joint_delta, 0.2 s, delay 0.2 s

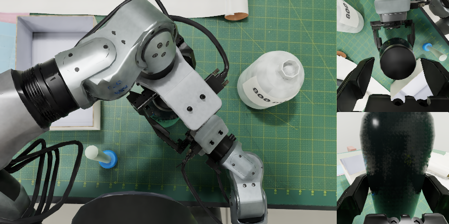R joints 4 -6 6 -39 5 17 46, 235 -21 138, 63 78 -1, 78 -63 -2, 70. L joints -139 38 -97 12 -53 17 -87, 233 -21 239, -22 -20 -96, -70 72 1, 70. Camera 149 2 784, 10 -4 -99, 3 -100 5

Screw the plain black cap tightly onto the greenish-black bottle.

R500500500500500500500458 L483498494485489550519501
